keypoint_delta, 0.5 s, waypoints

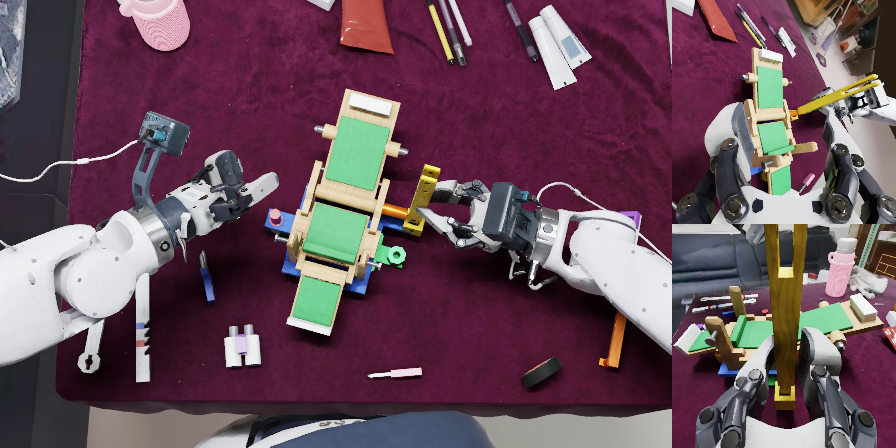R 119 1164 316, -96 -3 28, 28 0 96, 21. L -100 1074 330, 74 33 58, 62 -66 -42, 70. Camera 1326, 0 97 24, 100 0 0

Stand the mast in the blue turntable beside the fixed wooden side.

R500509501506500520495500480 L500500500497503502503497498
